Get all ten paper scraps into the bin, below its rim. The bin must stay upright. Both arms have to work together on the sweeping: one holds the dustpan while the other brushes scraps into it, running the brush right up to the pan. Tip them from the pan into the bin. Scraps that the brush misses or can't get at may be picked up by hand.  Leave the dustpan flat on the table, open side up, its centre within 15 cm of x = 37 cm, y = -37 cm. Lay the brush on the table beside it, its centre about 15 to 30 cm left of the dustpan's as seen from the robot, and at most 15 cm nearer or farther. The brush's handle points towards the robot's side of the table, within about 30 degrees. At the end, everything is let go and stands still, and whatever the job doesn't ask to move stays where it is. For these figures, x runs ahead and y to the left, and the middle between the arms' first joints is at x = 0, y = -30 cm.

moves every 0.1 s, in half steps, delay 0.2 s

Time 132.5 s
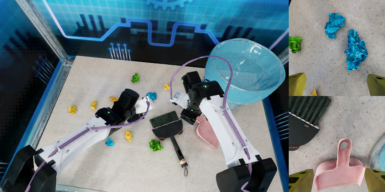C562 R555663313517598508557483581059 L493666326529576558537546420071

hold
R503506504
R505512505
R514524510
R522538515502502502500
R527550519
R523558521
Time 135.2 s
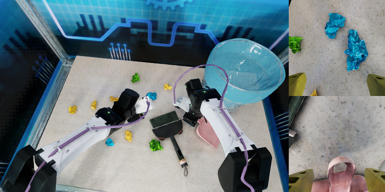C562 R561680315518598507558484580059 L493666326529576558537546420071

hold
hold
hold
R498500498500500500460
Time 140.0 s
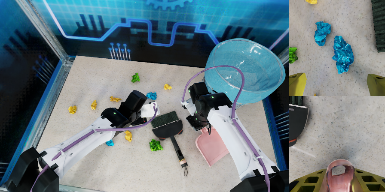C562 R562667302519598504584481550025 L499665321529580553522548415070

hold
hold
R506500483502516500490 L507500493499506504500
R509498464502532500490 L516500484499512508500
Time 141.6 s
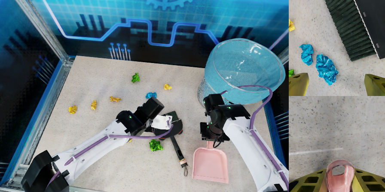C562 R572668285515599491597484484025 L510665311526586544489548413063

R507480449500560514490 L521490475498522518500
R507482449498560512490 L521492475498522516500
R507484447498560512490 L517492474498522516500
R505484449497562510490 L516494472500520518500
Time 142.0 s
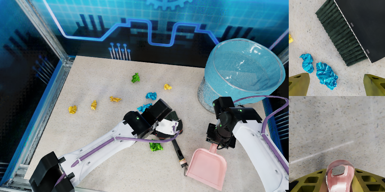C562 R575668280509599488589487456025 L515664307524588541475547415062

R505486447497562510490 L519494473500520518495
R503484449499560510490 L519494473500520516495
R503486449499560510490 L519494473500520516500
R504486453499560508490 L515494476500520516500
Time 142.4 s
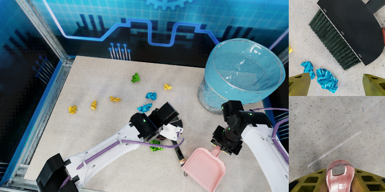C562 R579668276504599486573487433025 L518664303522589539463545418059

R504488455499562508490 L517494475500520518500
R504490455499562510490 L517494474500520518500
R504490455499562510490 L517496474500520518500
R504490457499560510490 L514498472500520518500
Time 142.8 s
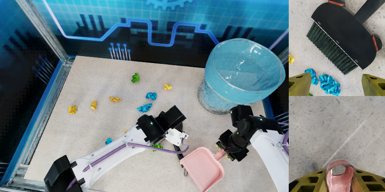C562 R582668271499599484551487415025 L522664300520591537453542423058

R504490459501560510490 L514498472501518520495
R505492461501560510490 L512500472501518520495
R505494463502560512490 L512500472501518520500
R506494467504560512490 L510502472501520520500
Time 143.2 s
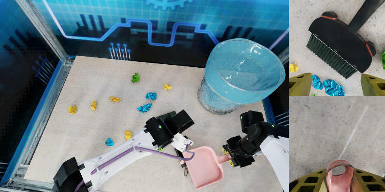C562 R585668265493598483524486404025 L527664296518591536442540428055

R506496469506560511490 L510502472501520520500
R506498473505560509490 L510502472501520520500
R509498477507560507490 L510502470501520520500
R509500479507560507490 L508504469501520520500
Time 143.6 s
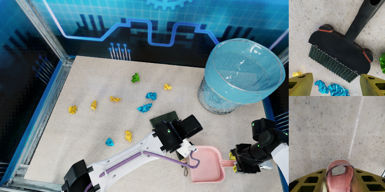C562 R588669260487598484499483401025 L530664293516592536434537434054

R511502478507560507490 L506504469501522520495
R511502480507560505490 L506504469501522520495
R512504482506558503490 L506504471501522520500
R512506482506558501490 L504504471501522520500
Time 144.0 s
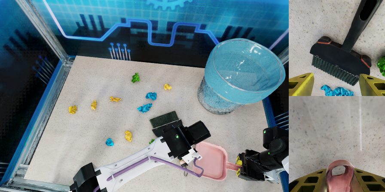C562 R593670255481597488467482407025 L534665288513593535425532443051

R512506482506558501490 L502506469501524520500
R512508482504560499490 L500506470499524520500
R512508482504560499490 L500506470498524518500
R512510482504560497490 L500504470498524518500
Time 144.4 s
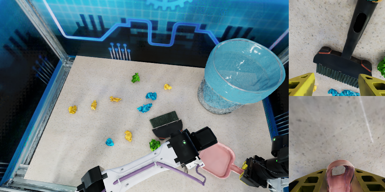C562 R597672251480598491442481421025 L538666284511593535417528452050

R510512485504552497490 L494504473498520518495
R507514489506544497490 L495504476498518516495
R501512494506532497490 L489504481498514514500
R498510498508522499490 L486504488498508512500
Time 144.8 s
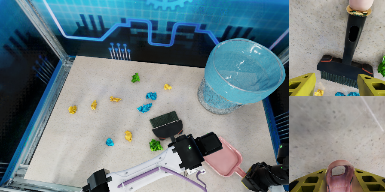C562 R600675248480598494423480440025 L540666280511594534411524462047

R496510503508514499490 L486502490497506510500
R496512501508510499490 L489502491497504508500
R494514501508508501490 L489502491499504508500
R492512499508506501490 L489502491499502506500
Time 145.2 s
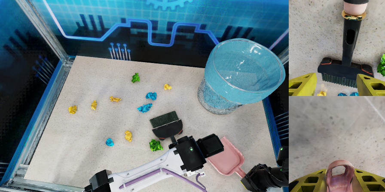C562 R601678247481598495417481448025 L540667279509594533409521465045

R492510499506504501490 L489502493499502506500
R492506499506504501490 L489500493499502506500
R490504497505504503490 L489500495
R490504497505504503490 L494500497
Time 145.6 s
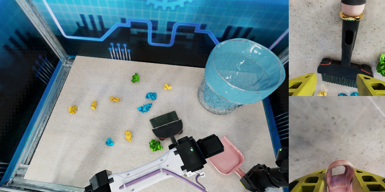C562 R601679248482598497416483449025 L540667278509594533408520466045

R489504495505502503490
R489504495505502503490
R491502495
R493498495
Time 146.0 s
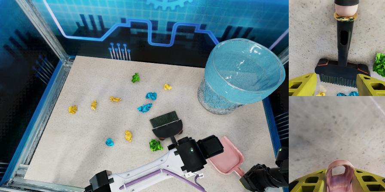C562 R601680248481598498416483449025 L539667278507594532408518466045

R495498497
R495498497
hold
hold
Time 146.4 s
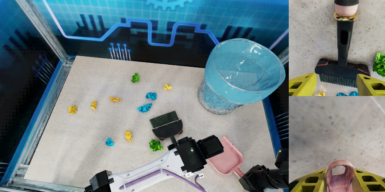C562 R600680248481598499416483449025 L538667278507594532408518466045

hold
hold
R500498500500500500519 L502508500
R500498500500500500519 L502518498
R500496500500500500516 L505538495
